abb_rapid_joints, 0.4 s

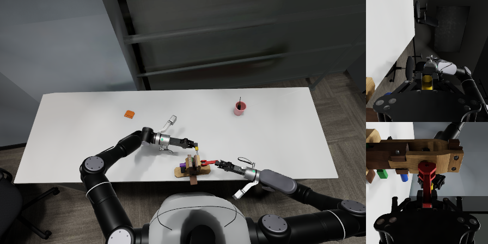R joints 44 81 -94 -112 -50 -17 -46, 299 -127 166, 37 93 -1, 1 1 100, 12. L joints -82 33 121 -72 -138 48 -49, 394 -28 173, -20 -98 -8, 1 -8 100, 15. Camera 59 29 1159, 43 0 -90, -5 -100 -2
T_ROB_R: MoveAbsJ [44.0,81.2,-94.4,-112.1,-49.6,-17.0,-45.6], vmax, fine, tool0;
T_ROB_R: g_MoveTo 11.6;
T_ROB_L: MoveAbsJ [-82.2,32.9,121.1,-72.0,-137.5,48.2,-49.4], vmax, fine, tool0;
T_ROB_L: g_MoveTo 14.6;

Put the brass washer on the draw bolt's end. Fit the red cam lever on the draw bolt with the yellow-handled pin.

T_ROB_R: MoveAbsJ [44.0,81.2,-94.4,-112.1,-49.6,-17.1,-45.6], vmax, fine, tool0;
T_ROB_R: g_MoveTo 0.0;
T_ROB_L: MoveAbsJ [-78.2,32.1,116.0,-71.3,-137.4,48.3,-45.4], vmax, fine, tool0;
T_ROB_L: g_MoveTo 0.0;
